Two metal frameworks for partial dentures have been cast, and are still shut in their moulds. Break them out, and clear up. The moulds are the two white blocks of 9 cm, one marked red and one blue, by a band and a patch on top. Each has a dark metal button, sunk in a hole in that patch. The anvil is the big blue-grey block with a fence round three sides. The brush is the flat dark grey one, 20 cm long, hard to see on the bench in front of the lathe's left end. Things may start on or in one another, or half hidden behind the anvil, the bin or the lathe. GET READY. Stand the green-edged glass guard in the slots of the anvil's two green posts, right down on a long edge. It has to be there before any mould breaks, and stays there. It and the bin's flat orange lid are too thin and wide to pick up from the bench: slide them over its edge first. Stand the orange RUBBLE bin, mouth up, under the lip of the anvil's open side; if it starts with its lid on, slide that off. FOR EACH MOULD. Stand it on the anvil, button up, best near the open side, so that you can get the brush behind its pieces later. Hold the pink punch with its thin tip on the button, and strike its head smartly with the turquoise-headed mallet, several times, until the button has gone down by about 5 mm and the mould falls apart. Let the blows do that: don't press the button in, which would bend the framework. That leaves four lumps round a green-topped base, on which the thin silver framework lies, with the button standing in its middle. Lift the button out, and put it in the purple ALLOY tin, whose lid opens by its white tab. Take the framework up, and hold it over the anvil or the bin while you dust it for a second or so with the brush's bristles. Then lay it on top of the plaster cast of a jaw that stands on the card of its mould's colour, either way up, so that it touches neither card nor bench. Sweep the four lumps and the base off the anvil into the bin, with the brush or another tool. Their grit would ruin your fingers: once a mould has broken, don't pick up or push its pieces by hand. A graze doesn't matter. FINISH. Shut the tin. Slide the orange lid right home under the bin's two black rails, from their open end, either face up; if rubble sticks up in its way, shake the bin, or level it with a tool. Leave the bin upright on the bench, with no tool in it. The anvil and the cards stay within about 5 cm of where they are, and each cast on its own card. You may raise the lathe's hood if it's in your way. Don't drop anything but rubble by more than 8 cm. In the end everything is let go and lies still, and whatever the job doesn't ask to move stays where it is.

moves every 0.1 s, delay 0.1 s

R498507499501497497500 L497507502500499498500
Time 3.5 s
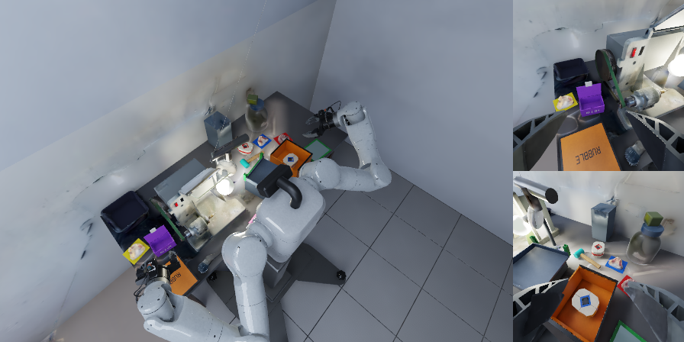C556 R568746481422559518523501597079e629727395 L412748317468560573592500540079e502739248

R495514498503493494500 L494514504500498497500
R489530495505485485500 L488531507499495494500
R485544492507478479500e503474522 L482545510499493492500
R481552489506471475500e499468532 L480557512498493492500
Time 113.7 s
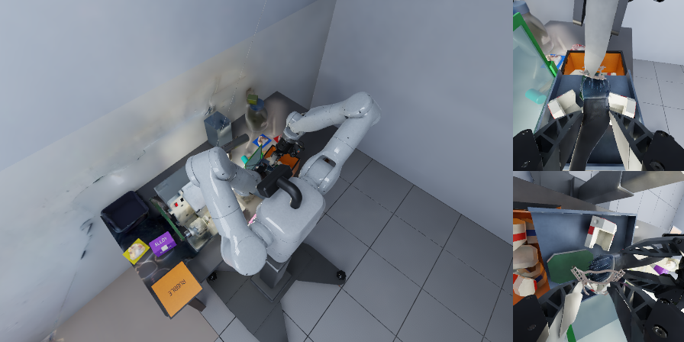C556 R523769442456584469453449428035e602663428 L519773428539569561584500446034e468658359

L510498494e487506497
L513498492
L505498497
L496498502
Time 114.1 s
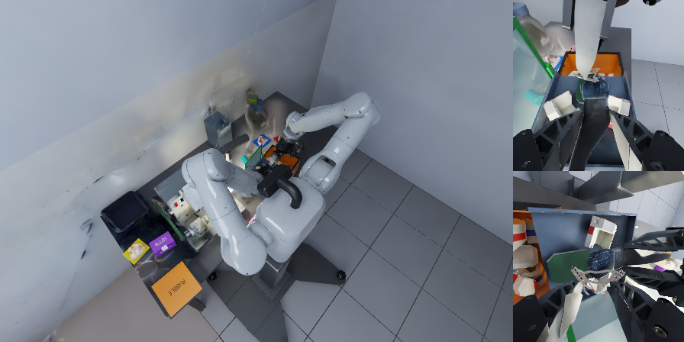C556 R523769442456584469453449428035e602663428 L521773427538569561585500447034e464660359

L490499506e487504496
L488499508e486505495
L497499502
L506499496
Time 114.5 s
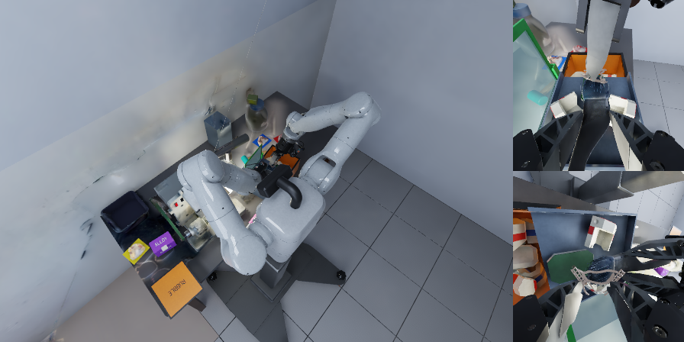C556 R523769442456584469453449428035e602663428 L519772429538569561584500446034e461661358

L510499493
L512499493
L504499498e494503498
L497499502e490504496
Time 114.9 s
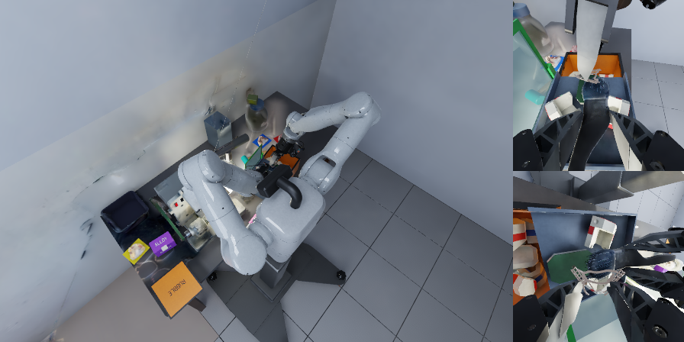C556 R523769442456584469453449428035e602663428 L521772427538569561585500447034e461661358

L491499506
L490498507
L496499502
L504499497
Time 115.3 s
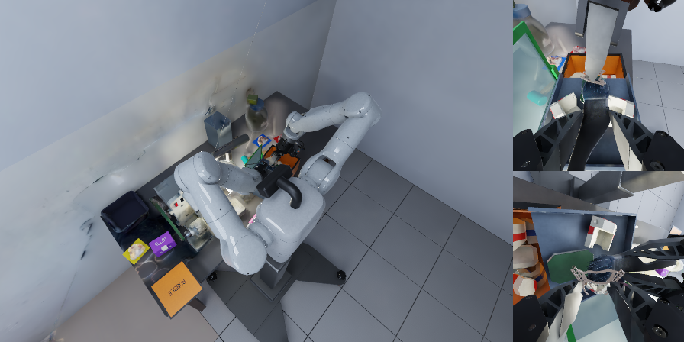C556 R523769442456584469453449428035e602663428 L519771429539569561584500446034e459662357

L510499493
L512499492
L504499497
L496499502
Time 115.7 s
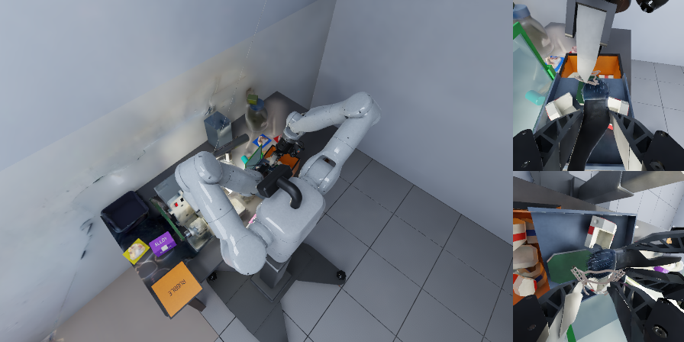C556 R523769442456584469453449428035e602663428 L521771427538569561585500447034e459661357

L489501499e490502494
L487502493e488502492
L488504487
L489505486
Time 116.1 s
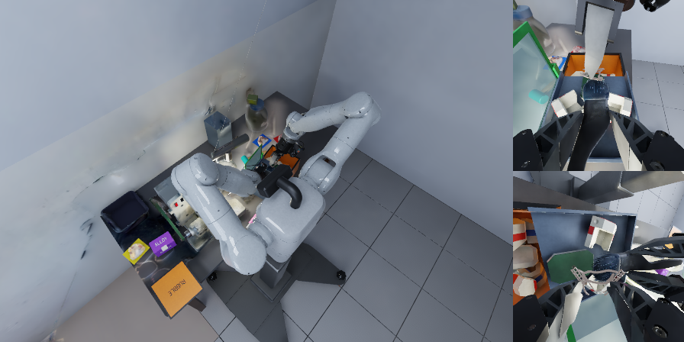C556 R523769442456584469453449428035e602663428 L518771426539569561584500446034e457662355

L493503491
L497501496
hold
hold
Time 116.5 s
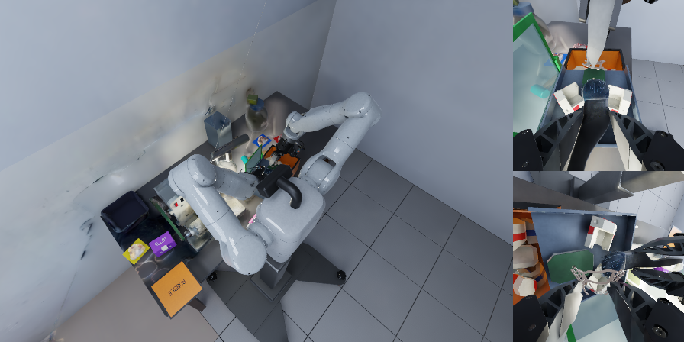C556 R523769442456584469453449428035e602662428 L516772423539569561585500447034e455661353

R504496505 L501499494496499502490
R508493509 L502497489492497504490
R513495524502501499490 L508491481486495507490
R516499533503503497490 L510488473481492510490
R516511547506506494490 L513485473482493510490
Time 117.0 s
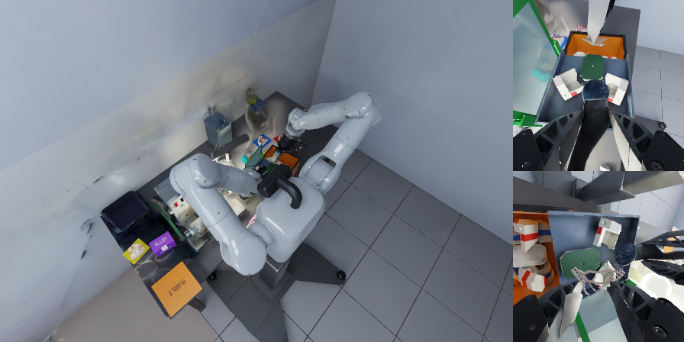C556 R527767447456585470453450428035e602662427 L516771416528582550589498454034e459656352

R516522555507508492490e487509517 L512487476484494509490e516488498
R515527558507509492490e484513521 L507501486491497506490e508501506
R516528559507509492490 L505514493496499503490
R515528559507509491490 L505519499498499501490
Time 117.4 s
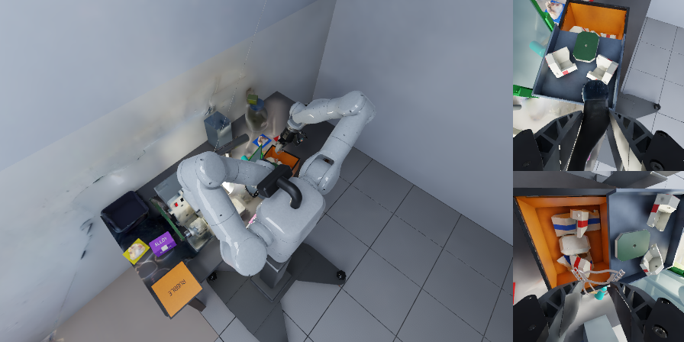C556 R534775470463591483440463429035e598666433 L519769408515592535592500461034e465652352

R515528560508509491490 L507516508
R515528559508509492490 L514510524502500499490
R516530559507509491490e469519523 L522505535503500499490e502525523
R517530559507509491490e460519523 L528502544504500498490e502532526
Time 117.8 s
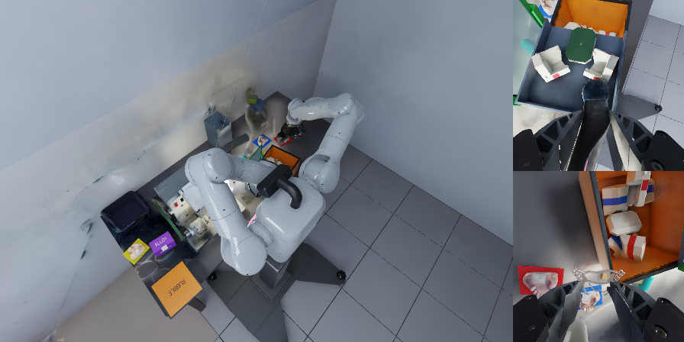C556 R539784492472596497429477434035e594675441 L522775411514592535592500462034e468656358

R518531559507509490490 L534503546504500497490
R517529553506508491490 L531503545504500498490
R515526549506507491490 L528502542503500498490e508535522
R511519534505505494490 L520499530e497533515
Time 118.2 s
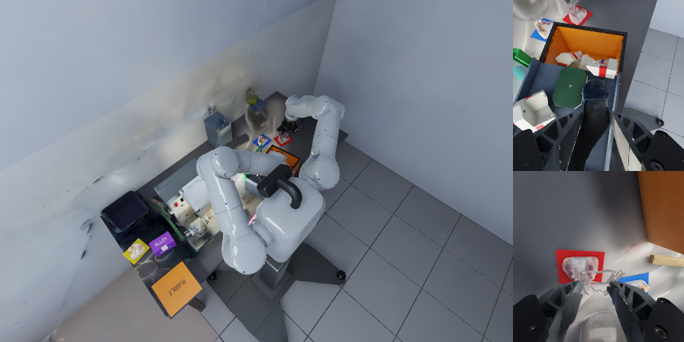C556 R546795519486598511418494444035e577685450 L534776432516590541592501462034e472668368

R508514520503502496490 L516498517501500497490
R504507509 L502488498
R500502503 L491478484499500500490
L477479479498496501490e468496484
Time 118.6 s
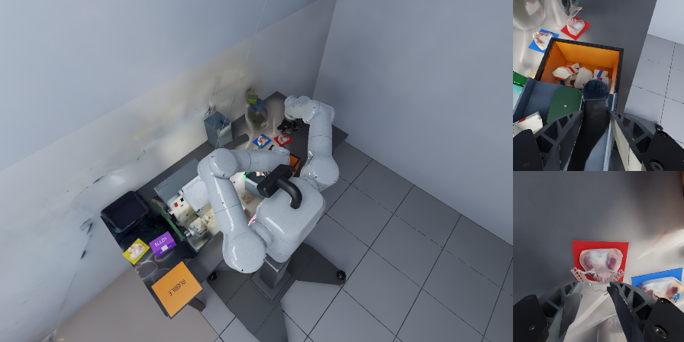C556 R549800526491598515416500446035e570691452 L538774437518589542592500461034e471674371

L469485478498493501490e464502482
L457494472495488499490
L445497470495485500490
Re493498500 L444498474496486502490
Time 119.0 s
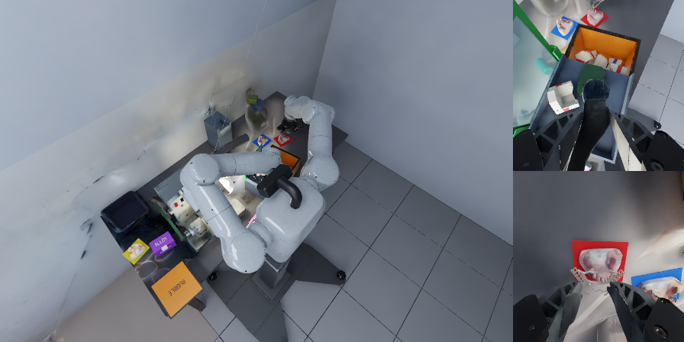C556 R549800526491598515416500446035e570691452 L522767427511591540597499475034e456672362

Re493498500 L451499476496488502490e469503473
R502499501 L468508483497492501490e476512484
L484518488498495499490
L495521494
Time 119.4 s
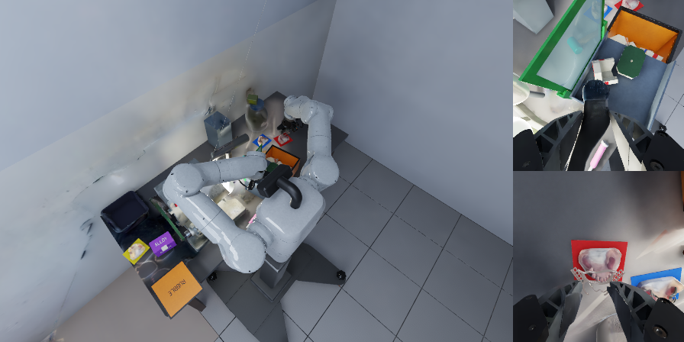C556 R548800526491599515416500446035e569691452 L505767420503593538599500490034e446672352

L500520500
L513513517501500500490
L521506531503500499490
L528502542504500499490e520522528
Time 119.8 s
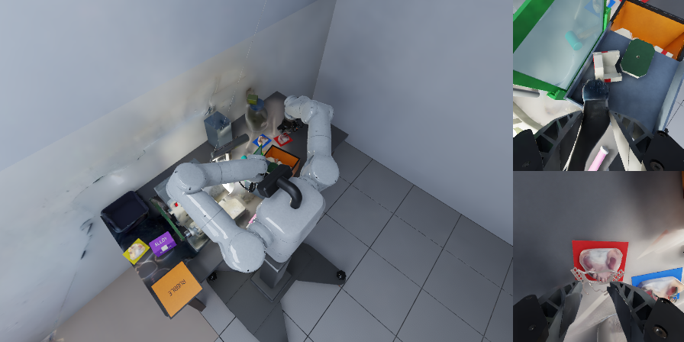C556 R549800526491598515416500446035e569691452 L506775423503592538600500492034e448677357

L530502547504500499490e524527529
L533503547504500499490
L531503546504500499490
L524501535503500499490e522523518
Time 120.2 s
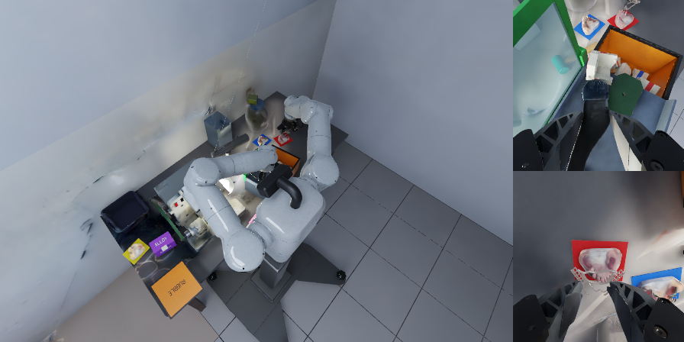C556 R549800526491598515416500446035e568691452 L517775439503590543600500491034e457684367

Re494499500 L516499525e513522512
Re494499500 L506492506
L497483492
L489480476499503501490
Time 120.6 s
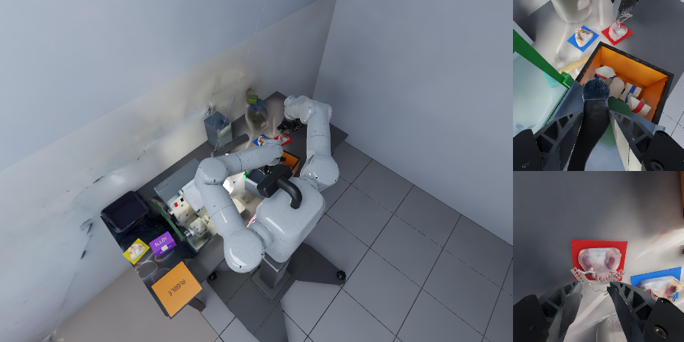C556 R548800526491598515416500446035e567690452 L523774448504589545600500492034e461690371

L488480467498507501490e471492480
L487487451496514501490e462497472
L488494440495519500490
L491500446496517500490
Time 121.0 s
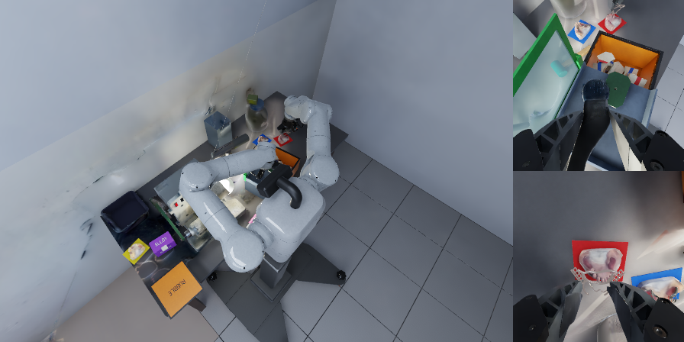C556 R549800526491598515416500446035e567690452 L517767433509591541597501478034e450687363

L493501460497513501490
L496514476498507501490
L497526488e492521497
L502527496e498524504
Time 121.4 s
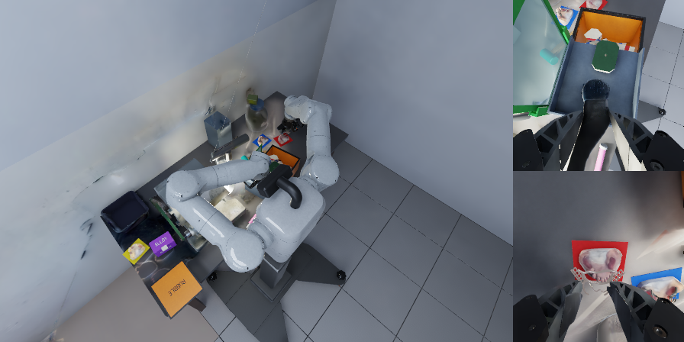C556 R549800526491598515416500446035e567690452 L514770419513592537593501463034e442687355

L507521503499500499490
L516511522502500499490
L523506534503501498490
L528503542504500498490
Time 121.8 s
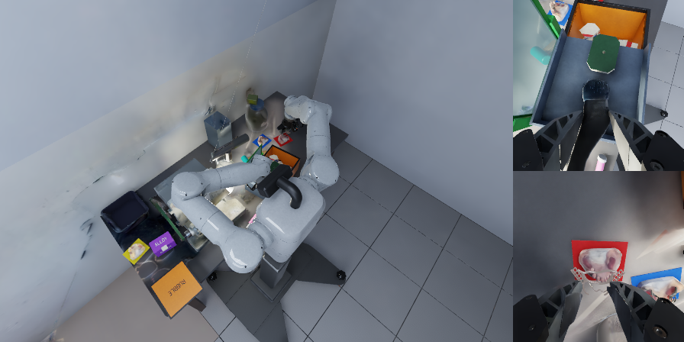C556 R549800526491598515416500446035e567690452 L518777424515592538593501463034e444695360

L528502545504499498490
L524501536503500498490e522521518
L516500526502500499490e515519511
L507491507
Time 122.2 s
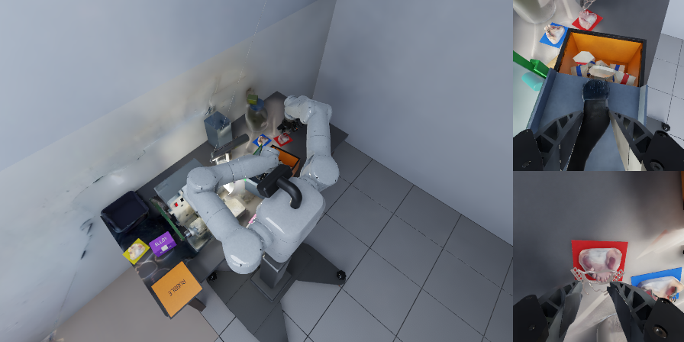C556 R549800526491598515416500446035e567690452 L527778440516589542593501463034e453699367

L498481493
L488470482499500500490
L485463476498500501490
L487470481
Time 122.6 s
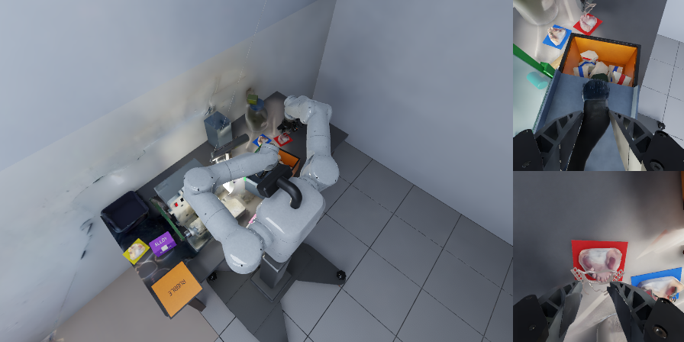C556 R549800526491598515416500446035e567690452 L526772437517590541593499463034e452698366

Re495499500 L491481486500501501490
Re495499500 L496492492
L499496498
hold
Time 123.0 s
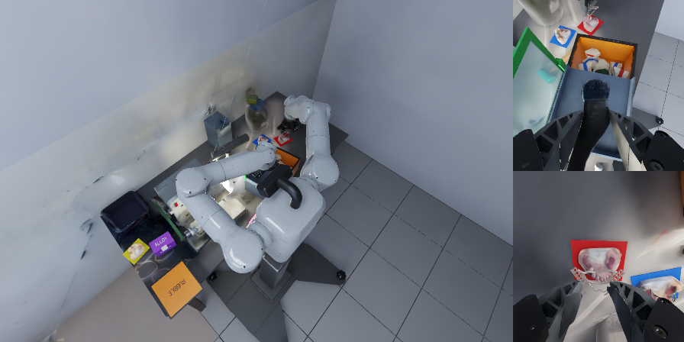C556 R548800526491598515416500446035e566690452 L522763431516590540593500463033e447692362

hold
hold
hold
hold
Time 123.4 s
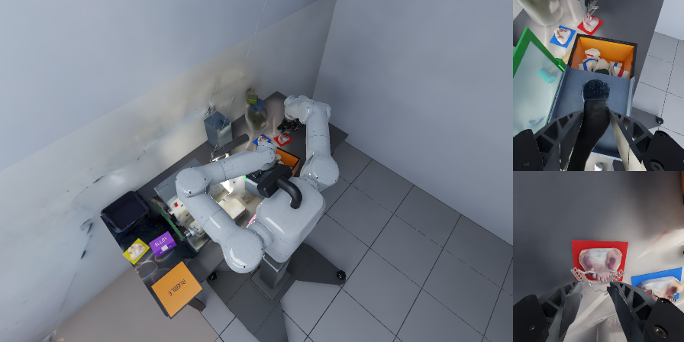C556 R549800526491598515416500446035e566690452 L522763431516590540593500463033e447692362

hold
hold
R498505500 L496496497501500497490
R498510500 L492492494502501494490
R499517499 L482483486506502486490
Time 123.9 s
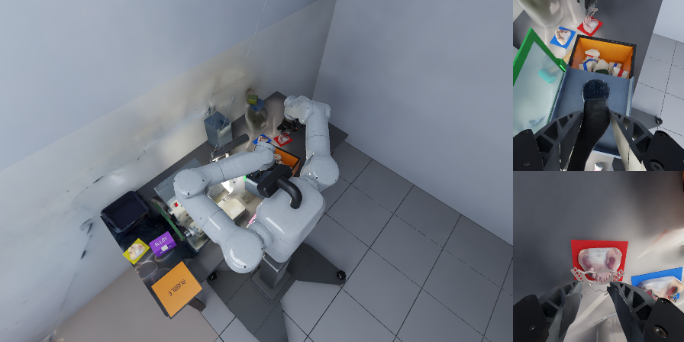C556 R548801526491598515416500446035e565691452 L521762431518589541593498463033e444693358

R500520500 L475475478509504480490
R500516499 L465471469510503477490
R501511499 L462469463512503475490
R500505500 L459471459513502477490
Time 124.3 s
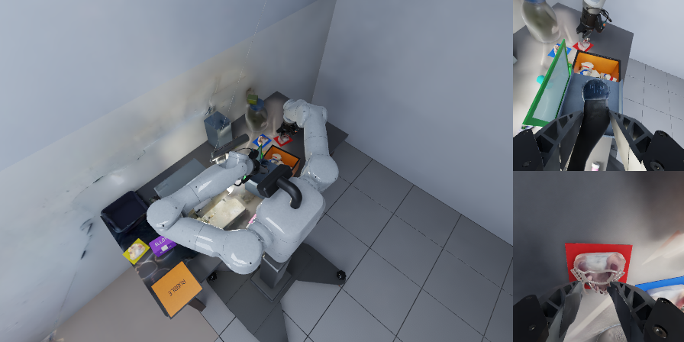C556 R548807526491598515416500446035e564696453 L509750422545574551587478456033e428701331

R500502500 L459475456513500479490
R499501500500501500514 L459478454513499482490
R499501500500501500511 L458482452513498485490
R500501499500500500507 L458487450513496489490
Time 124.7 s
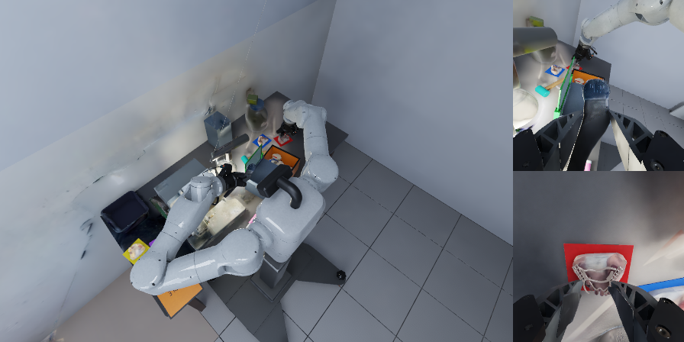C556 R548808526491598515415500447042e563696453 L492739404563546562577464448033e427708288

L459491449513495491490
R501492500 L461496447513494494490
R501483500 L461500445512493496490
R500471487497498501500 L463505443510491499490
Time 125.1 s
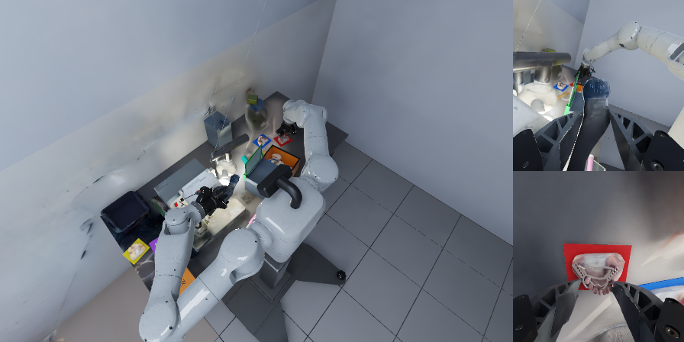C556 R548806526491598515416500446045e564694452 L475733382563524574577467445034e444702258

R498463474494496503500 L461510444510488501490e548460470
R494455460491494505500 L463517445508485502490e543456481
R493451450488492506500 L465527444504483503490
R493452450488492507533 L467533446502480504490
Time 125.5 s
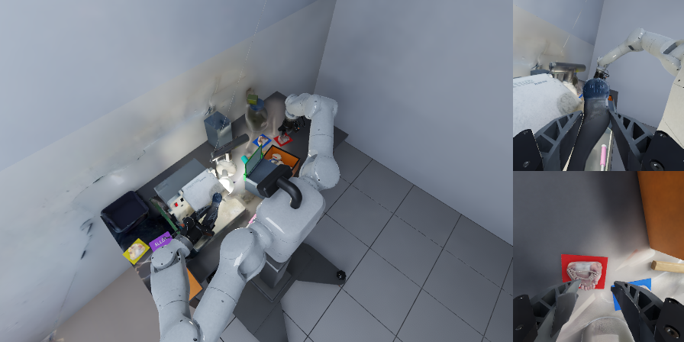C556 R547792512487599503420491440045e571680449 L460736360548513587587478455034e463688245

R494455455490493506533 L468538449501477504490
R495468469494495504520 L470544455498475504490
R496479481496497503500e497480490 L472549459496474503490e505491501
R499491490e490488495 L476553465494473502490e498498501
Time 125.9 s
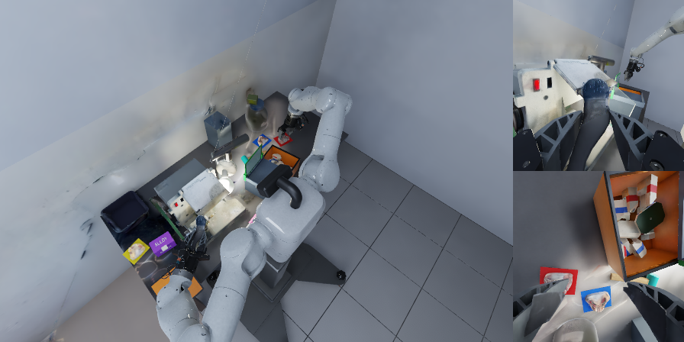C556 R545777496480597488427478435078e578667443 L446751341516513598598487486034e473682243

R502497498 L479559470491472500490
L484560479489472499490
L487560486488472498490
Re491496500 L492559495488473497490
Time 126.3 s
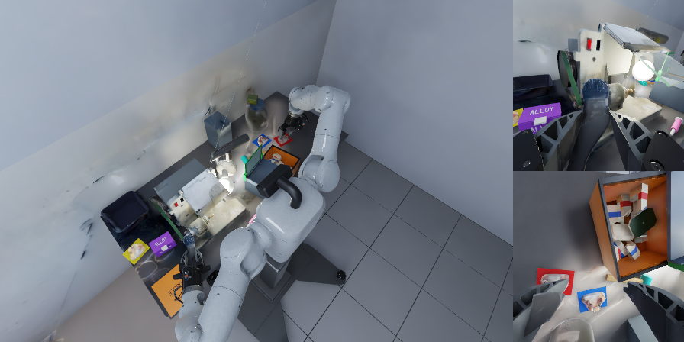C556 R545775495480597487428477435078e576665442 L435775330473527592595492530033e470685243

Re489496500 L495561501487474496490e472540505
R502501499 L498560507487476495490
L500558511488477494490
L504547511493487496490
